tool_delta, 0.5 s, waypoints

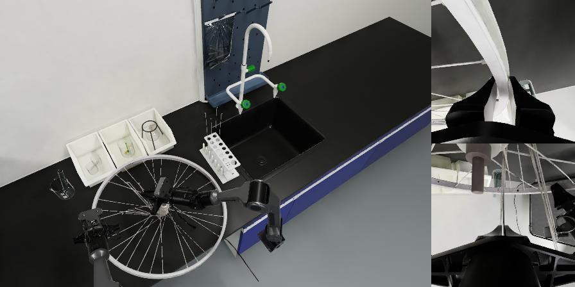R -286 1028 547, -97 13 21, -21 -5 -98, 3. L -477 1102 418, -40 79 46, -88 -19 -44, 14. Camera 1235, 0 79 62, 100 0 0

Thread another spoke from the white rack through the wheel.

R503500500500500500539 L500500500500500500495
